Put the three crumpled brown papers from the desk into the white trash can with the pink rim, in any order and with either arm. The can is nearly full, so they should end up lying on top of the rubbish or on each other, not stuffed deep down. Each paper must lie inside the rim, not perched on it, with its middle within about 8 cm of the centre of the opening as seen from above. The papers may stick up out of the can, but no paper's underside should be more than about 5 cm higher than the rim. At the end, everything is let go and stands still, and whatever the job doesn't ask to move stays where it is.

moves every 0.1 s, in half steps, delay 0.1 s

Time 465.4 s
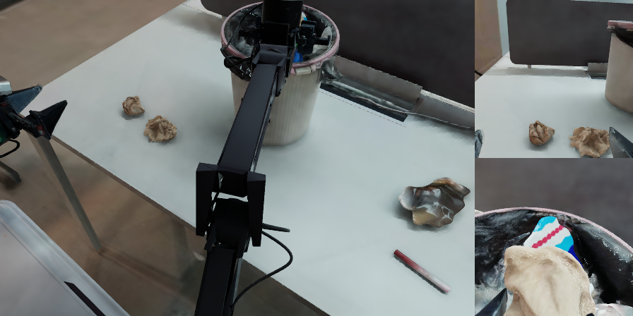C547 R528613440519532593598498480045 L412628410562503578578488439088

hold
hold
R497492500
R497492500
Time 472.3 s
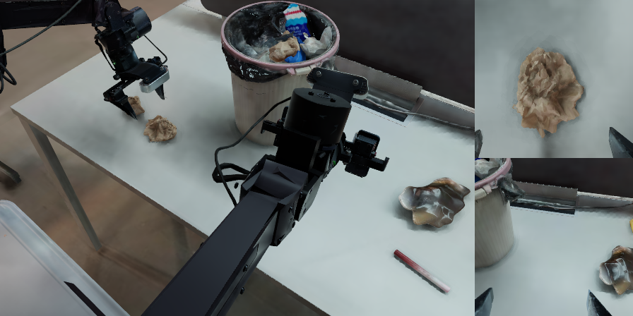C547 R539609361541545579589499455065 L451657434525595482444499417088

L494496492
L495496494
L497496492
L498496497
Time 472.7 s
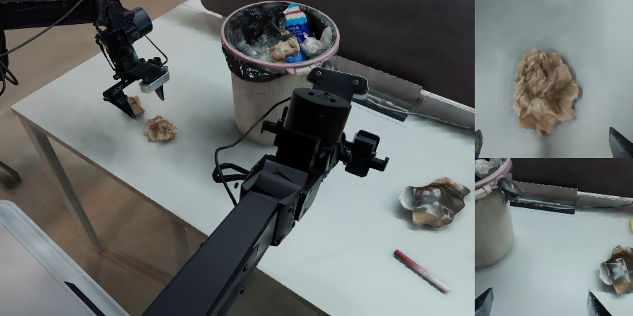C547 R539609361541545579589499455065 L450657433525595481444498417088

hold
hold
hold
hold
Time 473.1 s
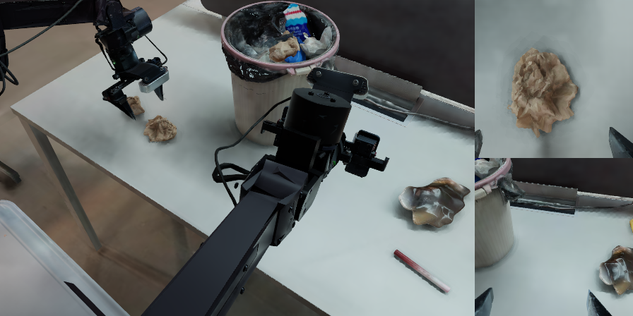C547 R539609361541545579589499455065 L450656433524595480444497418088

hold
L511528491
L519550488
L521556489
L516534495
L512526499
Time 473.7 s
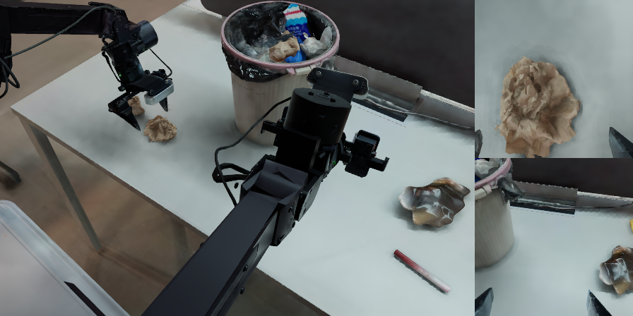C547 R539609361541545579589499455065 L452665431524595479443497418088

L512528496
L512532493
L511526494
L508520497
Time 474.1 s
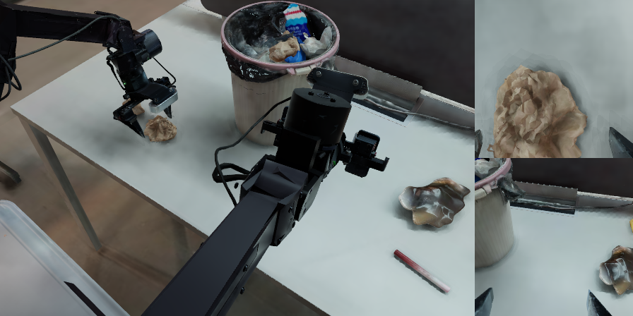C547 R539609361541545579589499455065 L454669430525595480443497418088

L508518497
L506518495
L506518495
L508518497
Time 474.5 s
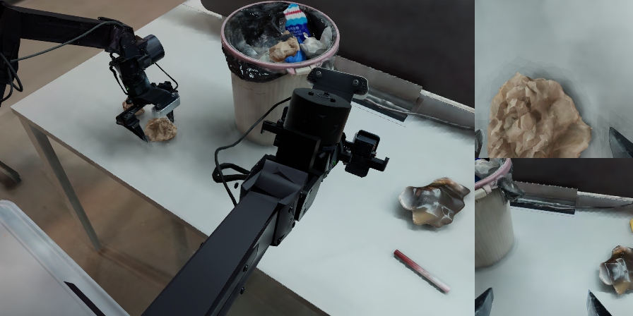C547 R539609361541545579589499455065 L455672429525595480443497418088

L506512498
L502508499500498500460
L500504500500498500460
L499504498501500502460
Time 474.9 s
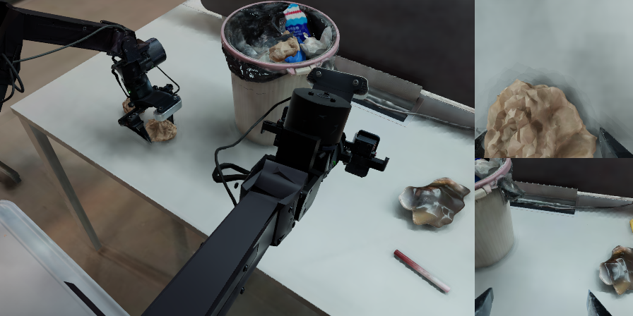C547 R539609361541545579589499455065 L456673429526595480443498418056

L498504497500500503460
L498502497500500503460
L498502497500500503460
L499504498
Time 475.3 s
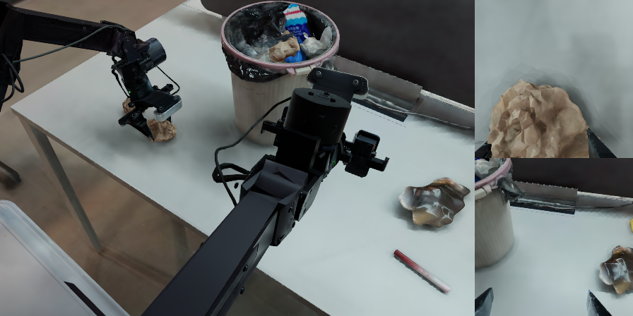C547 R539609361541545579589499455065 L456673429525595480443498418056

L499502498
hold
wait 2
L501472502500496497490
L502442503499492496490
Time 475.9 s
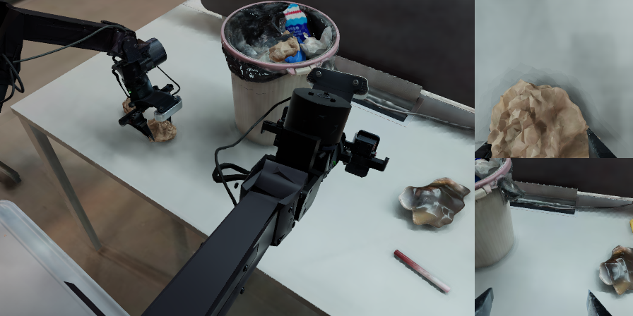C547 R539609361541545579589499455065 L456673429524595480444497417056

L515412506502480486490
L527396509502470476490
L535396506499464473490
L538402506498462471490
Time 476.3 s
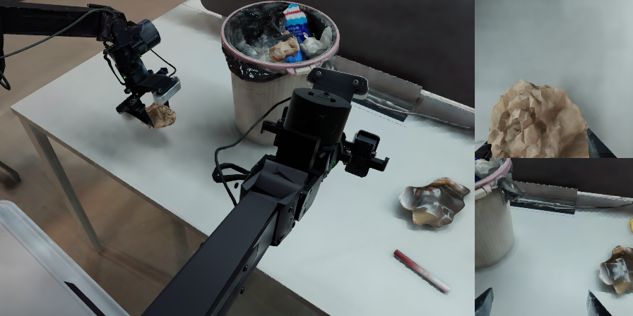C547 R539609361541545579589499455065 L459657429535593485457501410056

L543402507498462471490
L548402506500462470490
L550402507500462470490
L552400508500462470490
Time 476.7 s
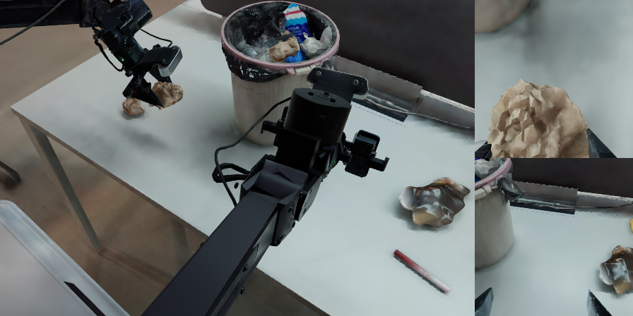C547 R539609361541545579589499455065 L466641429550586495481505402056

L552400508500462470490
L553396510502462470490
L551394511504462469490
L550396512502460470490
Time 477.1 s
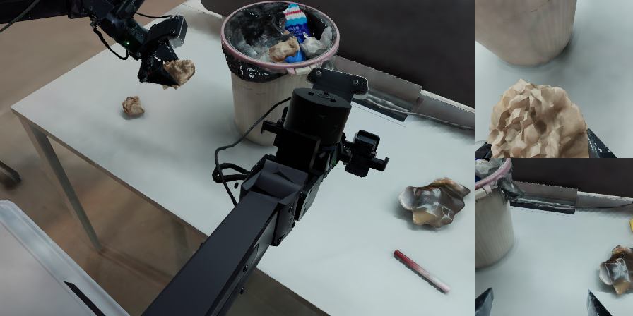C547 R539609361541545579589499455065 L476626428562578506505505400056

L549396515502460470490
L548394513504460469490
L545392513504460469490
L545390513504460469490
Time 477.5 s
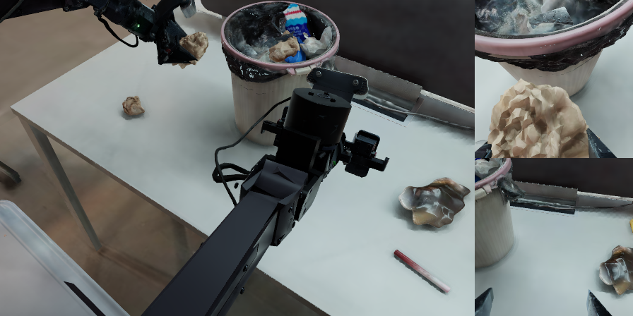C547 R539609361541545579589499455065 L485611429569569522529502404056

L547388515504460469490
L548394513502460470490
L527432512501474482490
L507468510500488490490
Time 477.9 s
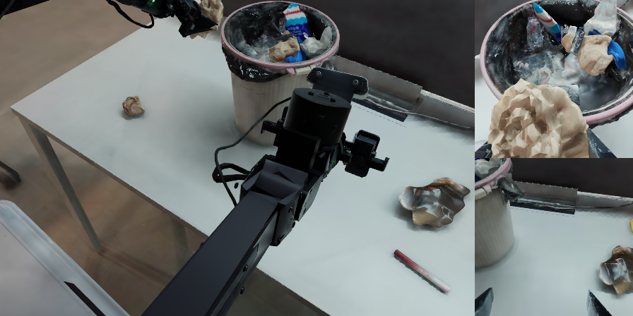C547 R539609361541545579589499455065 L494594429572558538548497412056

L497486512502494496490
L500484510504496495490
L499482508504498495490
L500480507505498494490
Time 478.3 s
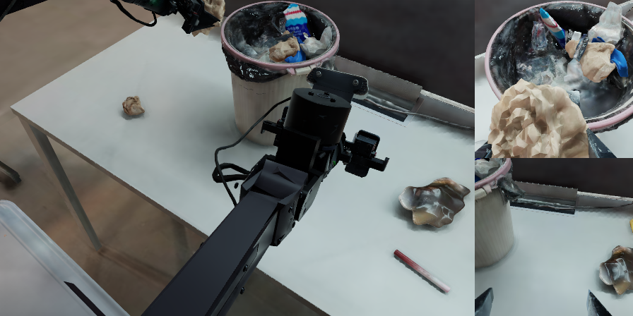C547 R539609361541545579589499455065 L494595430571559539550497413056

L502482506504500495490
L501486504
L498490501
hold
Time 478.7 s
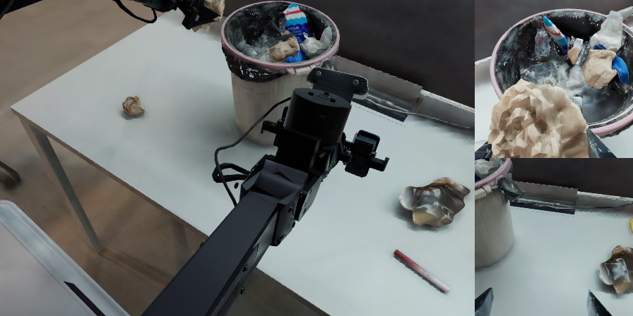C547 R539609361541545579589499455065 L494593431572557540551497414056

hold
hold
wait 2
L520504510503500498490
L539508521508502497490
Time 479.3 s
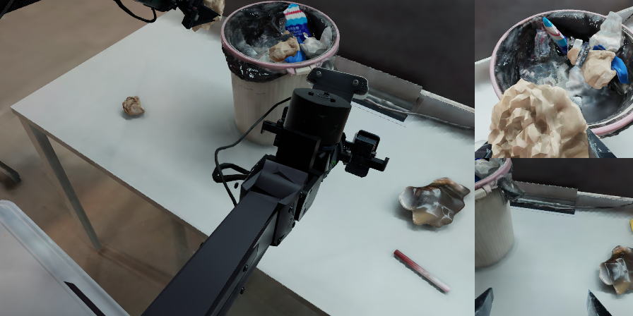C547 R539609361541545579589499455065 L494592431573556540550497414056

L557516532510502497490
L565524536512504499490
L550516525509502498490
L550516525509502498490
